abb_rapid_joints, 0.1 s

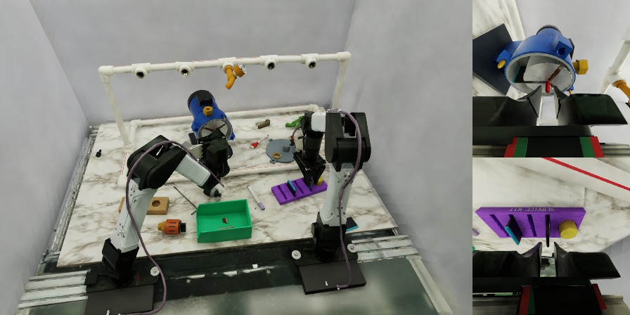R joints -6 102 67 -56 1 -19, 269 -343 61, -1 -1 -100, 24 -97 0, 22. L joints -49 125 65 58 -61 -88, 452 -10 160, 98 20 0, 2 -6 100, 26. Camera -425 22 886, 71 -9 -70, -12 -99 0
T_ROB_R: MoveAbsJ [-5.8,101.8,66.9,-55.5,1.0,-19.3], vmax, fine, tool0;
T_ROB_R: g_MoveTo 21.9;
T_ROB_L: MoveAbsJ [-49.2,124.7,64.7,58.1,-60.7,-88.0], vmax, fine, tool0;
T_ROB_L: g_MoveTo 26.3;

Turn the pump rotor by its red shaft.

T_ROB_R: g_MoveTo 22.3;
T_ROB_L: g_MoveTo 22.8;
